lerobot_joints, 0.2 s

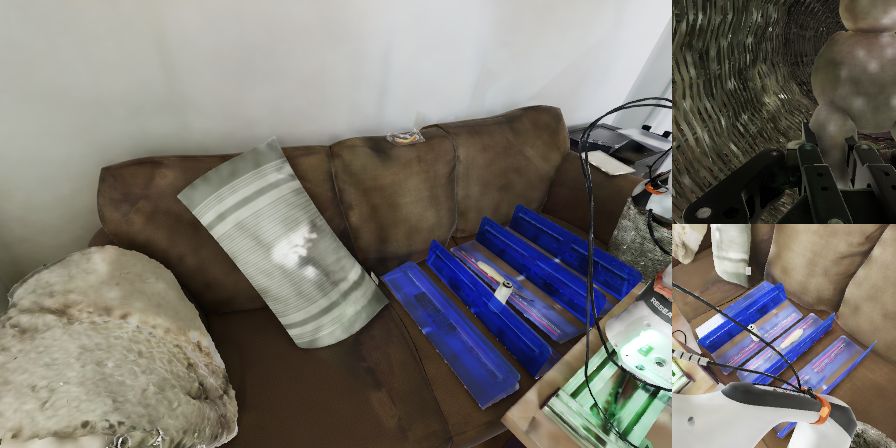R joints -84 80 15 -64 -12 153 -82, 222 -723 154, 16 -14 -98, -13 98 -16, 20. Camera 2 738 883, 68 -44 -59, -51 -86 5
{"j1.pos": -84.4, "j2.pos": 80.3, "j3.pos": 15.0, "j4.pos": -63.8, "j5.pos": -11.5, "j6.pos": 152.7, "j7.pos": -81.6, "grip.pos": 22}

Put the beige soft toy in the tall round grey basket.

{"j1.pos": -85.3, "j2.pos": 80.9, "j3.pos": 15.9, "j4.pos": -64.1, "j5.pos": -11.2, "j6.pos": 153.9, "j7.pos": -82.3, "grip.pos": 0}
